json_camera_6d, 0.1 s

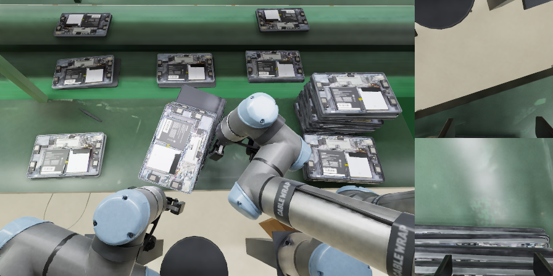R 28 13 733, -27 24 93, -34 88 -32, 88. L -137 175 622, -2 18 98, -96 -29 4, 88. Camera 771, 1 -41 -91
{"right": {"position": [0.028, 0.013, 0.733], "rotation": [0.902, 0.401, 0.158, -0.337, 0.884, -0.324], "gripper": 0.088}, "left": {"position": [-0.137, 0.175, 0.622], "rotation": [-0.293, 0.939, -0.180, -0.956, -0.292, 0.036], "gripper": 0.088}}

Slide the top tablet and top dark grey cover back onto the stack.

{"right": {"position": [0.034, 0.012, 0.733], "rotation": [0.904, 0.400, 0.151, -0.336, 0.883, -0.328], "gripper": 0.088}, "left": {"position": [-0.136, 0.176, 0.625], "rotation": [-0.295, 0.939, -0.179, -0.955, -0.294, 0.036], "gripper": 0.088}}
